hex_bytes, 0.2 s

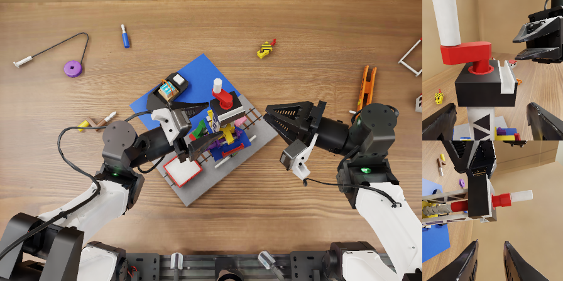R 110 642 262, -91 8 41, 2 -97 24, 23. L -10 669 260, 91 2 41, 41 -1 -91, 61. Camera 890, -1 95 31, 100 1 0

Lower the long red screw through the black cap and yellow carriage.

800800800800800800BD880B7FF806806807809501
